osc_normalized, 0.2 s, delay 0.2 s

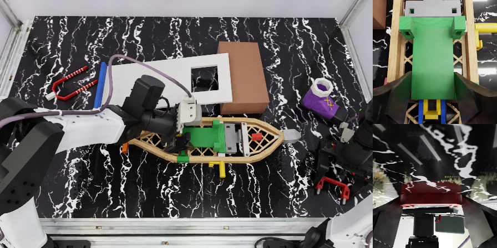R 167 -410 11, -35 15 -92, -39 -92 -1, 85. L 298 -35 34, 0 -87 -50, -100 1 -1, 58. Camera -10 -11 724, 45 -1 -89, 0 -100 1

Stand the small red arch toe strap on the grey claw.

[-0.001, -0.003, 0.017, 0.003, 0.002, -0.006, -0.61, 0.000, 0.000, 0.000, 0.000, 0.000, 0.000, -0.04]
